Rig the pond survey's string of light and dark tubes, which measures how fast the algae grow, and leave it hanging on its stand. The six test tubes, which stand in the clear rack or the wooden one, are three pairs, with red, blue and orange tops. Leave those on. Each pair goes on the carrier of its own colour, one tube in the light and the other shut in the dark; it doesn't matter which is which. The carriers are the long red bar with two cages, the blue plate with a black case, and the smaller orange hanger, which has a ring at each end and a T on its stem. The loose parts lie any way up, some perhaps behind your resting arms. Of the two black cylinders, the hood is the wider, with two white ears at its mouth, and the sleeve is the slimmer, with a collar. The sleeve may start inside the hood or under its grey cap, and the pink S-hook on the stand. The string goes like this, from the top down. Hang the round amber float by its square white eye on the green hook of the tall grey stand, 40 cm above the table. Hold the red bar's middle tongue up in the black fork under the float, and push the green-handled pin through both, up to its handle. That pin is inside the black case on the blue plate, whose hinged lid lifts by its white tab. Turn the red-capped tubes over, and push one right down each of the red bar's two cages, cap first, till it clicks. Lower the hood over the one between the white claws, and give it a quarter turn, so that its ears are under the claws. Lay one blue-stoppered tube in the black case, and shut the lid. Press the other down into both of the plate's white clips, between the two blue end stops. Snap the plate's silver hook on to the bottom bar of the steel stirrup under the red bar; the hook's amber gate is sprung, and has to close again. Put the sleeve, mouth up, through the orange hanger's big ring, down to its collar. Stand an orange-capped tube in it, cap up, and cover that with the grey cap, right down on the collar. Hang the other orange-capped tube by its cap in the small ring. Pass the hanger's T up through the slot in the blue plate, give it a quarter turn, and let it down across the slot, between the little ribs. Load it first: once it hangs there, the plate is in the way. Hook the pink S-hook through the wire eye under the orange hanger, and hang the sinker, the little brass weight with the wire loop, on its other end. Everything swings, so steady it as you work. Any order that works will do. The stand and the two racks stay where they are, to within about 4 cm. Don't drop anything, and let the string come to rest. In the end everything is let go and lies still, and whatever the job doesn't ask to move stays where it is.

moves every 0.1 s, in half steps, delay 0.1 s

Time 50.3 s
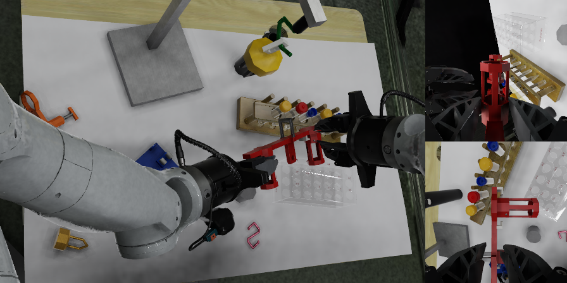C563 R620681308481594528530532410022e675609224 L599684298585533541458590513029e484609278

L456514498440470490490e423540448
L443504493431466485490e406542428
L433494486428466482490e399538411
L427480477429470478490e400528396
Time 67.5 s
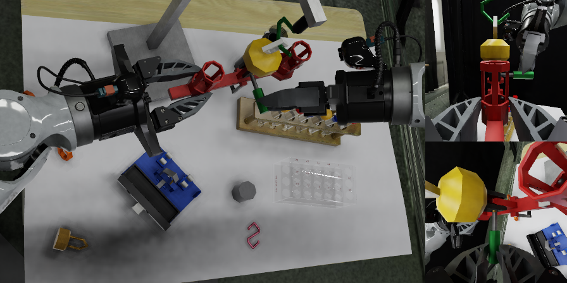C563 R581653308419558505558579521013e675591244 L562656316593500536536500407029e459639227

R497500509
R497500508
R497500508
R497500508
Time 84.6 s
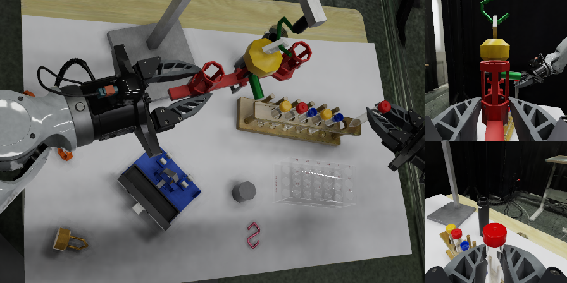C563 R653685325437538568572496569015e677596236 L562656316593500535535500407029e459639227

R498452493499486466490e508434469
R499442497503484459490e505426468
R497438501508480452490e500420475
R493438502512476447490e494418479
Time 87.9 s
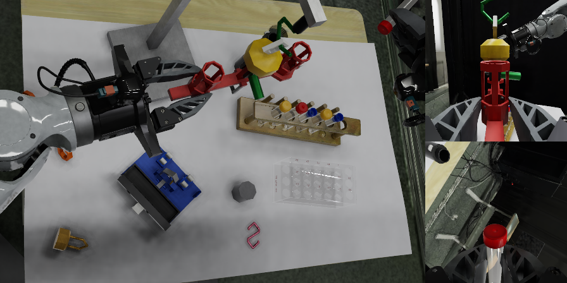C563 R634645352467540585447417518015e677576233 L562656316593500535535500407029e459639227

R454468522541484486490e504560508
R452464517542484487490e501560504
R449460508544482488490e499560504
R449458500547482486490e496560501
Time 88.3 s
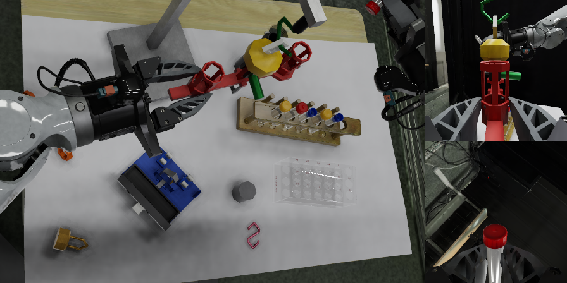C563 R626639355460520589438422490015e678587234 L562656316593500535535500407029e459639227

R451464490545482486490e495564496
R454478480540484488490e492562491
R454478474540486488490e490558492
R454478467540486488490e489556490
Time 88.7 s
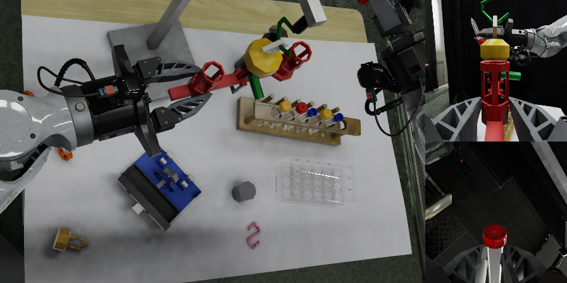C563 R615631354448496585434439457015e677599234 L562656316593500535535500407029e459639227

R456484462538486488490e487554489
R459490460536486487490e486550487
R461494459534488486490e486546487
R464498458532490488490e486542487
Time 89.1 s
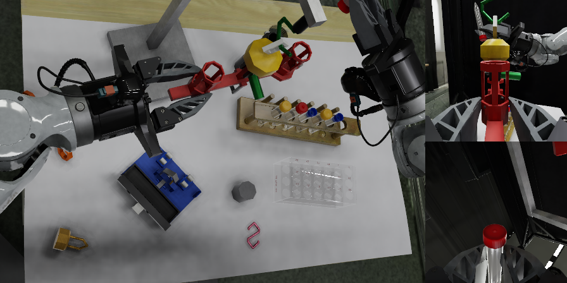C563 R604627345436477573435465432015e674610231 L562656316593500535535500407029e459639227

R466504457529490489490e486538487
R470508458525490489490e486536487
R475510462522490491490e486532487
R477510467520492490490e487526487
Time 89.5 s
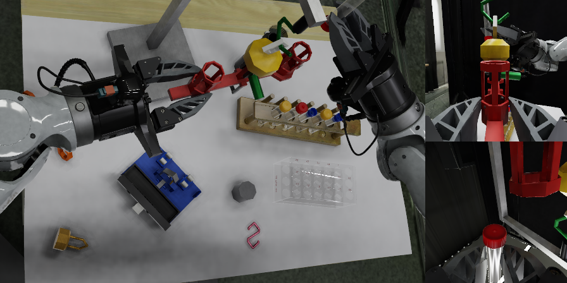C563 R596628335428470562439486422015e671618229 L562656316593500535535500407029e459639227

R482510473516494491490e489522490
R486508478513496494490e492516491
R491506484508498496490e494512494
R494504492e495508496
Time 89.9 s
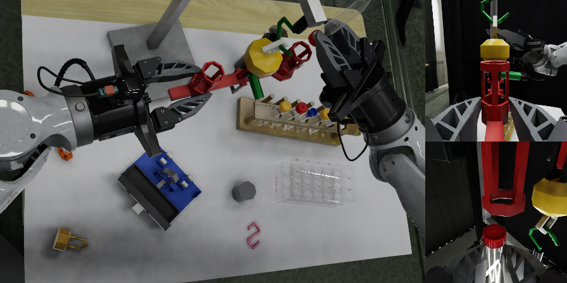C563 R593630330423468555442498419015e669622227 L562656316593500535535500407029e459639227

R498500495e498504499
hold
hold
hold
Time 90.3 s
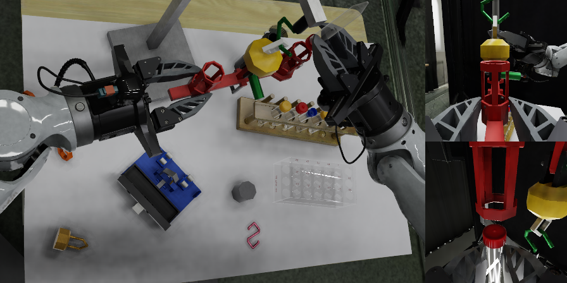C563 R592631329423468555442499418015e669623226 L562656316593500535535500407029e459639227

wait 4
R500508500502500501490
R501518498
R501524498
R500524500501500503490
R498524499
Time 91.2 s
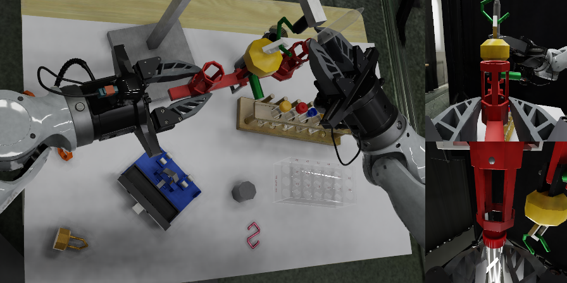C563 R592634329423467555442500418015e667625226 L562656316593500535535500407029e459639227

R498526499
R500526500
R499528502
R499518502
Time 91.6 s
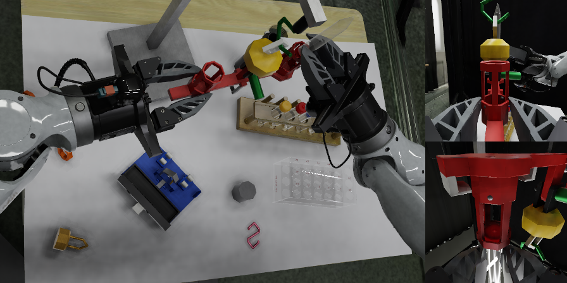C563 R592638328423466554442500418015e665628226 L562656316593500535535500407029e459639227

R499506502
R500500500500500500514
R500500500500500500507
hold
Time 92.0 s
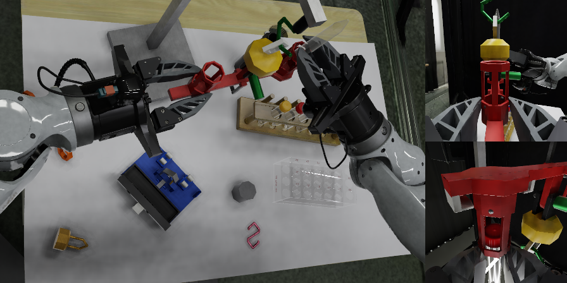C563 R592640328423466555442500418020e664629226 L562656316593500535535500407029e459639227

hold
hold
hold
hold
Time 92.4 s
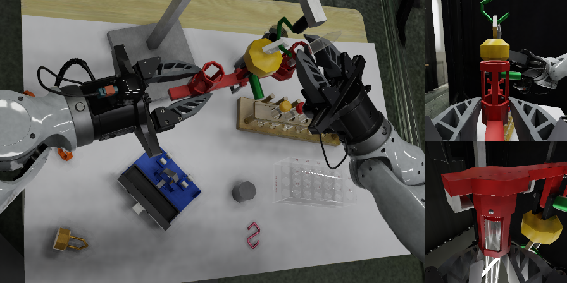C563 R592640328423466555442500418021e664629226 L562656316593500535535500407029e459639227

R500488500
R500476500
R502476501e503496491
R502488501e499502491
hold
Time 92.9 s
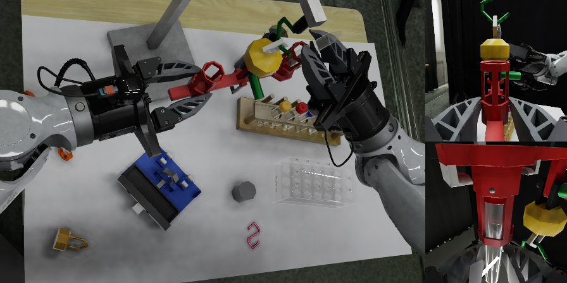C563 R592637329423466555442500418021e665628226 L562656316593500535535500407029e459639227

hold
hold
R498500499498500499478
R498500499500500500478
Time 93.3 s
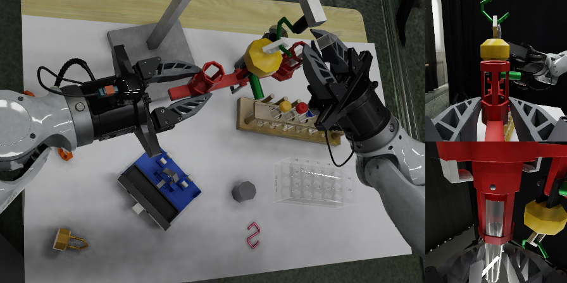C563 R592636329423466555442500419021e665628225 L562656316593500535535500407029e459639227

R500500500500500500487
R500500500500500500487
R500500500500500500487
R500506500
R500512500
R500516500
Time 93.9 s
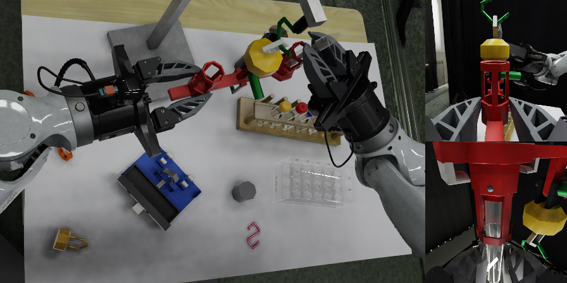C563 R592637328423466555442499419014e665629225 L562656316593500535535500407029e459639227

R500516500
R500516500
R500516500
R500512500
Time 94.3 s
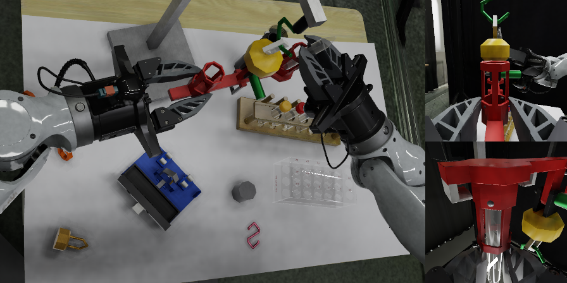C563 R592640328424466555442499419014e664630225 L563656315594500535535500406029e460639226

R499506502
R499504502
R502506501
R502506501498500499514
R500504500498500499514
